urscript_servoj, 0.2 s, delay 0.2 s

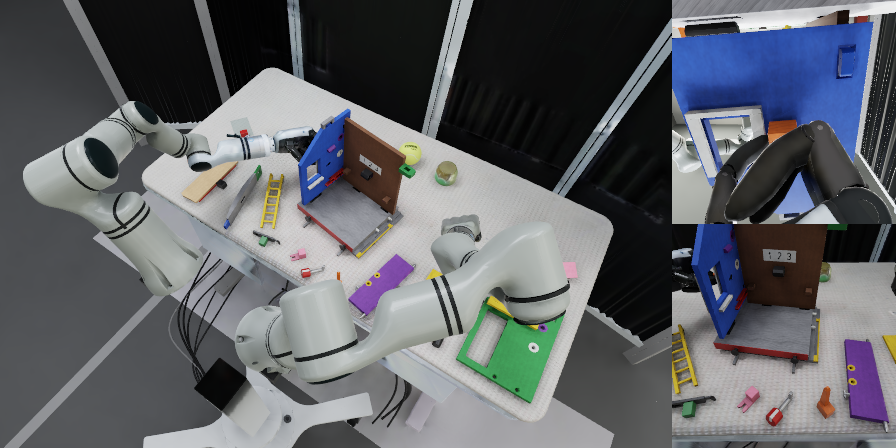R joints 56 -56 9 -104 -11 28 -77, 420 -287 97, -27 -6 -96, 86 43 -27, 37, tips -17 94 114, -33 125 135, -29 87 77, -41 86 60, -60 81 54. L joints -43 -96 -10 -48 102 55 -82, 470 122 134, -14 -98 10, 99 -14 7, 26, tips 16 94 111, 41 116 138, 36 84 80, 48 85 63, 64 81 53. Camera -136 -338 976, 46 31 -83, 57 -82 0
servoj([0.9823, -0.9688, 0.1590, -1.8194, -0.1840, 0.4944, -1.3463]) # right
rq_move(164) # right
set_thumb([-0.017, 0.094, 0.114]) # right
set_index([-0.033, 0.125, 0.135]) # right
set_middle([-0.029, 0.087, 0.077]) # right
set_ring([-0.041, 0.086, 0.060]) # right
set_little([-0.060, 0.081, 0.054]) # right
servoj([-0.7438, -1.6835, -0.1821, -0.8316, 1.7786, 0.9589, -1.4304]) # left
rq_move(191) # left
set_thumb([0.016, 0.094, 0.111]) # left
set_index([0.041, 0.116, 0.138]) # left
set_middle([0.036, 0.084, 0.080]) # left
set_ring([0.048, 0.085, 0.063]) # left
set_little([0.064, 0.081, 0.053]) # left

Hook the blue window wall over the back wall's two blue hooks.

rq_move(151) # right
servoj([-0.7384, -1.7088, -0.1803, -0.7989, 1.7798, 0.9664, -1.4364]) # left
rq_move(255) # left
set_index([0.041, 0.115, 0.137]) # left
